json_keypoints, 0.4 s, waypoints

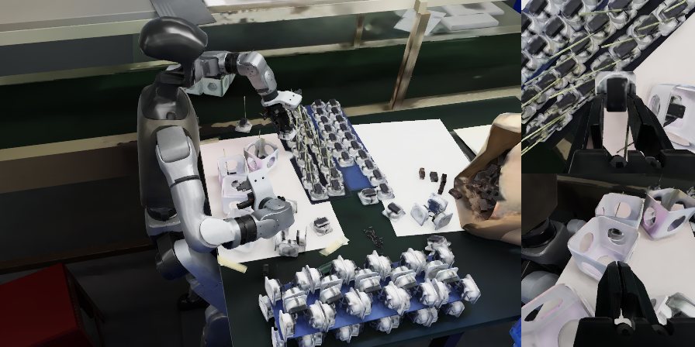R 169 -91 83, -24 86 -45, 96 27 2, 0. L 330 152 99, 38 -22 -90, -66 -75 -9, 22. Camera 21 -893 933, 16 71 -69, 98 -21 1
{"right": {"points": [197.5, -194.3, 136.6, 159.7, -93.5, 82.6, 178.9, -88.1, 83.0]}, "left": {"points": [284.7, 179.1, 207.1, 316.4, 136.7, 97.4, 343.8, 167.9, 101.2]}}

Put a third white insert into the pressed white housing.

{"right": {"points": [196.2, -195.4, 132.3, 158.1, -96.0, 76.1, 177.3, -90.7, 76.0]}, "left": {"points": [285.9, 168.1, 235.8, 323.7, 126.6, 128.8, 343.6, 146.6, 131.8]}}
